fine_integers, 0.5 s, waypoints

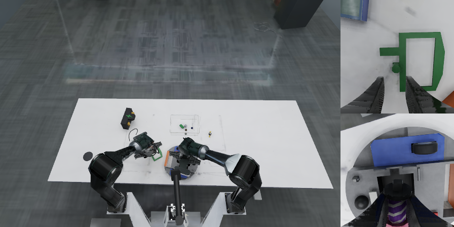R 181 -44 90, -2 2 -100, 31 95 2, 19. L 245 156 59, 9 4 -100, 50 -87 1, 24. Camera -110 8 1059, 53 2 -85, 1 -100 -2
18107,-4431,9039,-4806,-30783,-299,1941,24513,15574,5866,-30129,-8046,-1514,2376

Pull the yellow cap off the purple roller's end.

17302,-3636,11239,-10684,-27904,-1732,0,24502,15591,5948,-30103,-7934,-1495,2406
